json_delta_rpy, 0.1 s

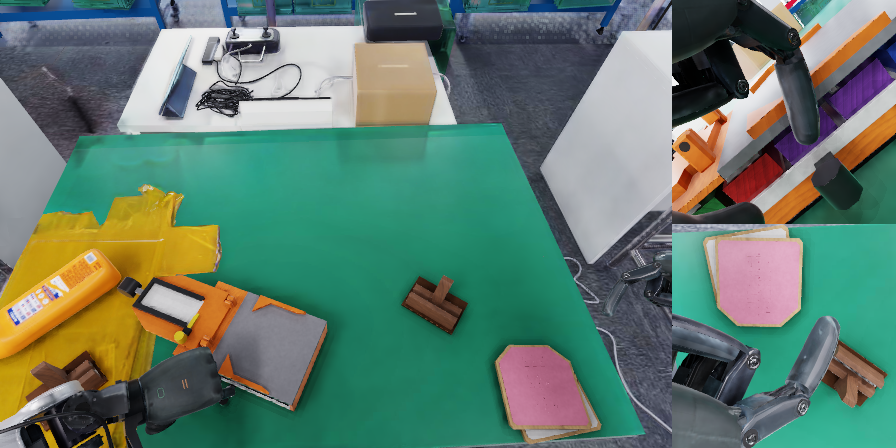R 291 -343 354, -47 53 -70, 88 31 -35, 62, tips 91 120 71, 58 149 148, 33 95 74, 11 104 76, -11 113 68. L 309 173 47, 32 -14 -94, -6 98 -16, 34, tips 49 -125 92, 3 -138 150, -10 -96 73, -31 -98 75, -50 -97 68. Camera 153 -23 734, 59 -2 -81, -2 -100 1

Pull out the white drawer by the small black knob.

{"right": {"grip": 0.59}, "left": {"position": {"x": -0.6, "y": -1.2, "z": -0.7}, "grip": 0.33}}
